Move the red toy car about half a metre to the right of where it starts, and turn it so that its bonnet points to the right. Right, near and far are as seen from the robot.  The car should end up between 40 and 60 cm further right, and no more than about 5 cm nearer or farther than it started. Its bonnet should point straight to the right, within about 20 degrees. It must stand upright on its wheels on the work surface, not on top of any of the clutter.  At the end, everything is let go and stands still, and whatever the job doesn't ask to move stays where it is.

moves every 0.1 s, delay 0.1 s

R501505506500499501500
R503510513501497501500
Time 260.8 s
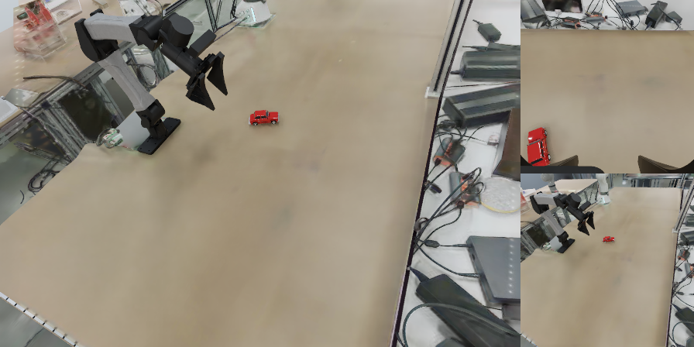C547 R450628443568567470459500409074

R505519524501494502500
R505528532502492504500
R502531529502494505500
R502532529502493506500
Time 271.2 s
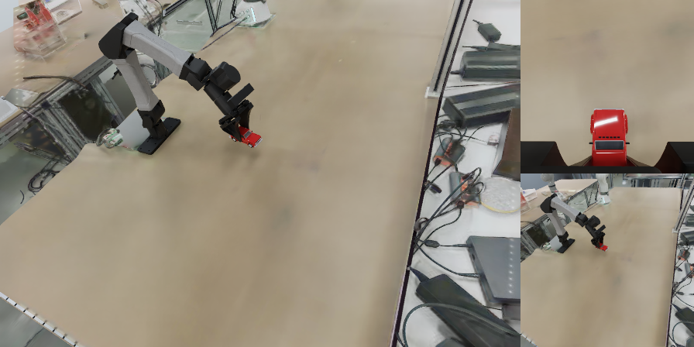C547 R460670449551579466443501418036

R480500470499520501490
R479499468499521501490
R484499475499517500490
R483498470499520500490
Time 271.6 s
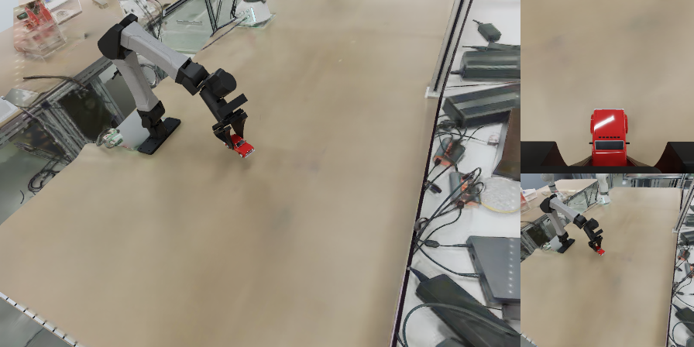C547 R454671439542579456427501432036

R484497467499521500490
R488497474499517500490
R487497468499520500490
R486499466499521501490
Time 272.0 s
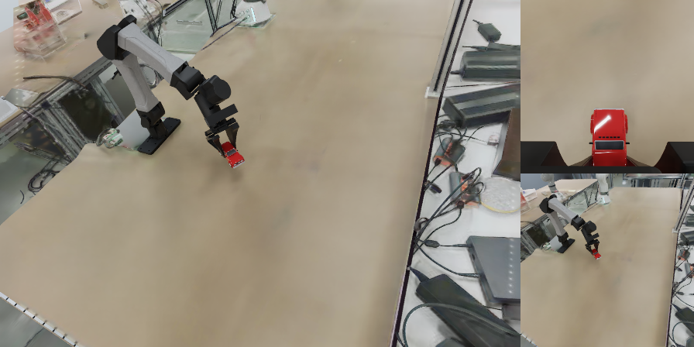C547 R449670430533579449415501447036

R490501474500517501490
R486501469499519501490
R484501467499521501490
R489500473499517501490
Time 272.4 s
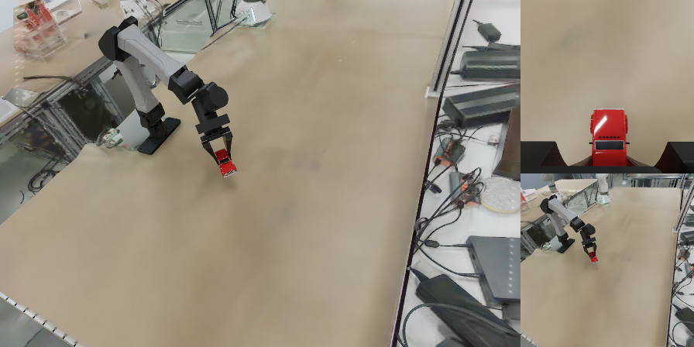C547 R445670421524579444407501462036

R486500468499519501490
R484500466499521502490
R488500473500517502490
R484501468499520502490
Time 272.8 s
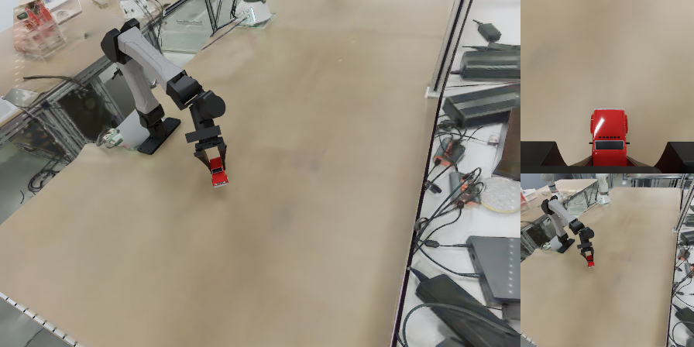C547 R441670412513579440402501480036

R482501467499521502490
R485502472500517502490
R482501468499519502490
R481501467500520502490
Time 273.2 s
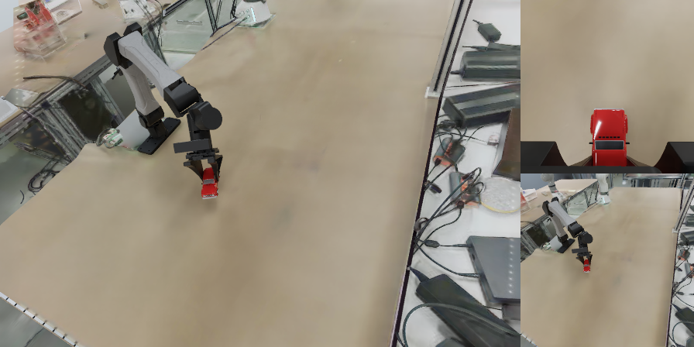C547 R436669402502579439400501498036

R484502470500518502490
R482502467499518502490
R480503466500519502490
R481503468500518502490
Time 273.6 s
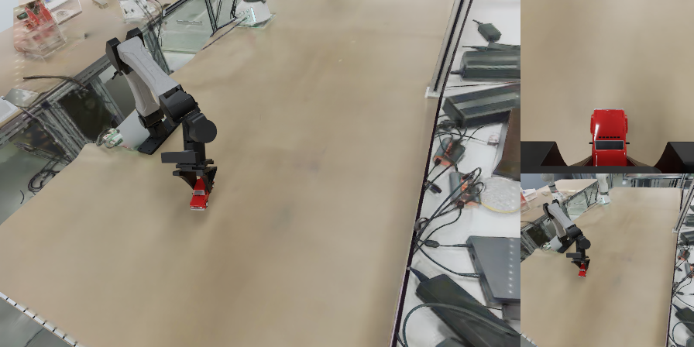C547 R432669392491579439401502516036

R480507465500518502490
R480511468500517503490
R482514470501516503490
R487512480501512503490
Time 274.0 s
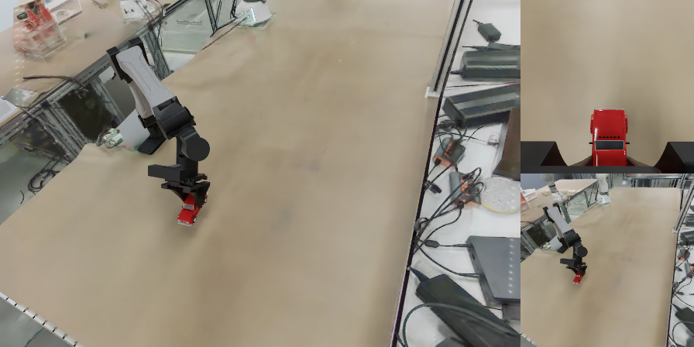C547 R427669382483579441405502531036

R490514487500507503490
R493515492500504503490
R495517492500503502490
R495519490499502502490
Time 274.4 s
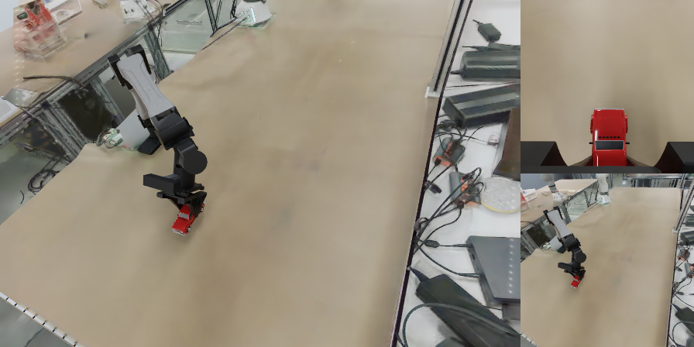C547 R424673377477579444408500539036

R496517490
R498513492
R498515495
R498518498
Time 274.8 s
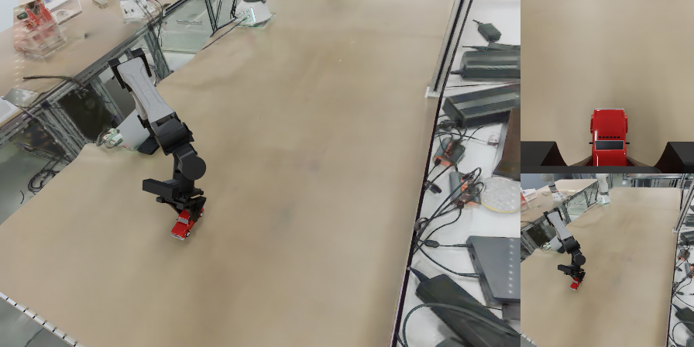C547 R423675374476579443409502540036

R497521499501501503490
R497522499501501503490
R497518499501501503490
R497514499
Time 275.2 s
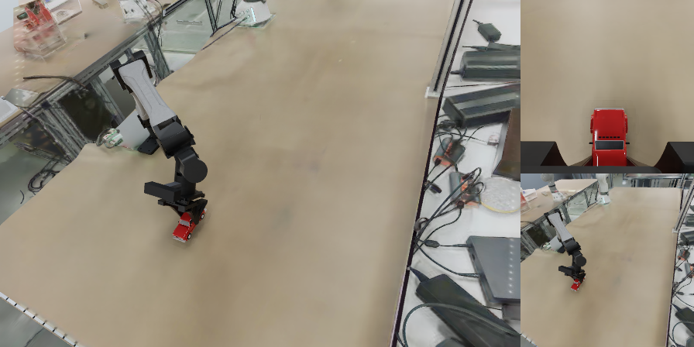C547 R423677374476579443409502540036

R497512499
R497511499
R497511499
R497510500
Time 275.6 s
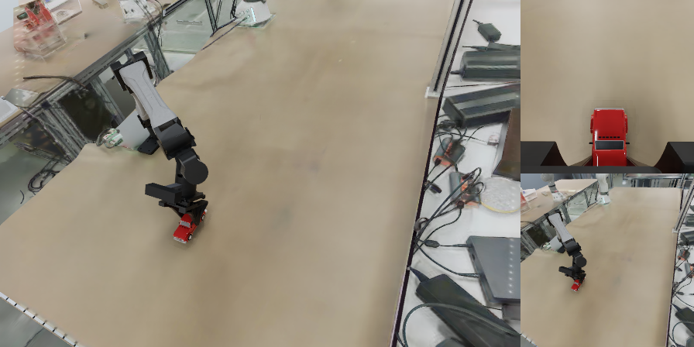C547 R423679374476579443409501540036

R497507501
R498502500
hold
R500498499
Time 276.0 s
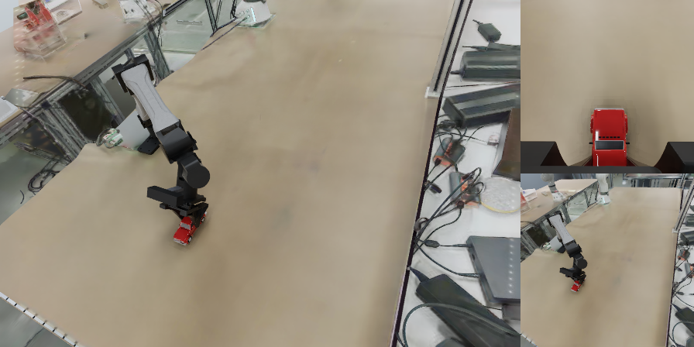C547 R422681374474579444409499541036

hold
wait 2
R500499500500500500539
R500499500500500500538
R500499500500500500537
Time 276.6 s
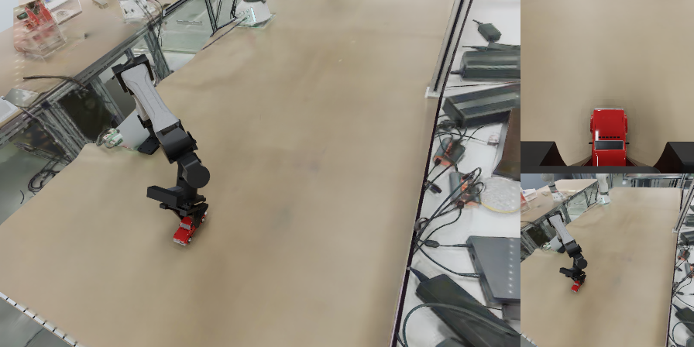C547 R422681374474578444409499541047

R501499501500500499516
hold
hold
hold
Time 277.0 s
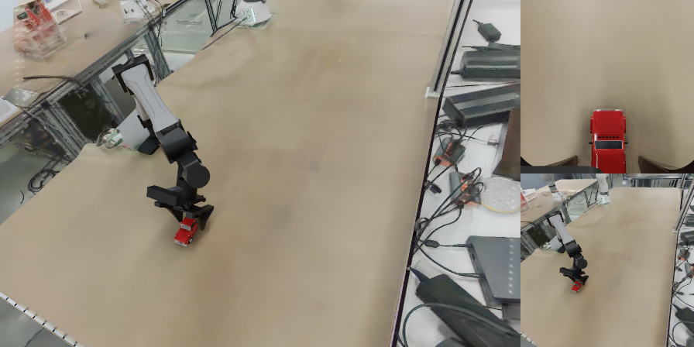C547 R422681374474578444409499541074

hold
R501493502
R501487503
R503475505
R504463508
R511450517
R516442526
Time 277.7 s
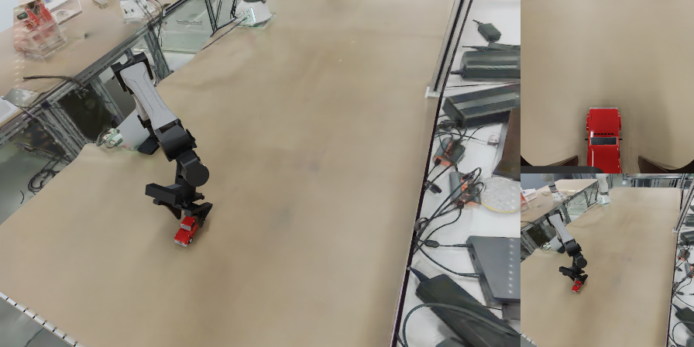C547 R421678375472579445409497542074

R520446535
R521454541
R514467535
R507476528
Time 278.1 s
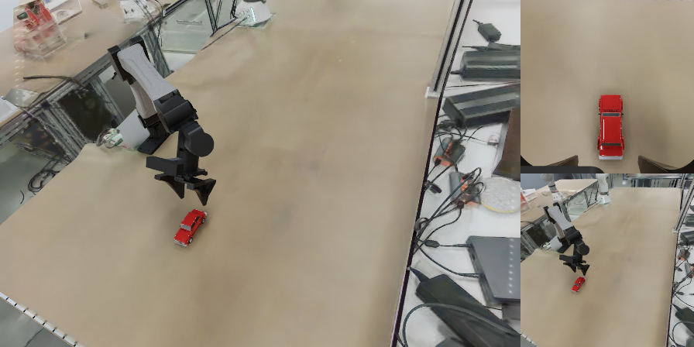C547 R428664384476578443408501540074

R501483517
R499486509
R499486504
R501486502
